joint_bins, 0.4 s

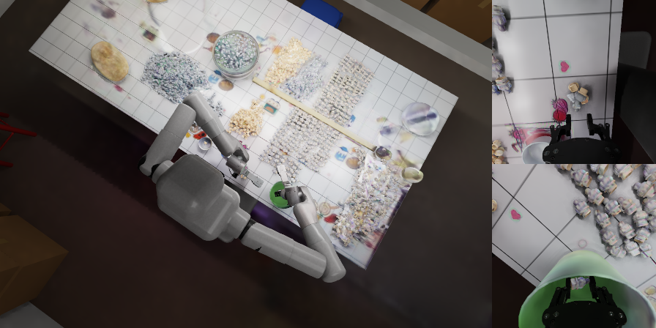R joints 81 81 -120 -127 77 55 -9, 218 -287 51, 1 9 -100, 70 -71 -6, 33. L joints -87 5 119 -111 -113 56 32, 191 -29 44, -1 -5 -100, -100 1 1, 29. Camera 110 -128 1303, 11 7 -99, 54 -84 0

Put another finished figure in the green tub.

125 123 127 131 129 126 124 0 124 119 132 133 121 123 130 106
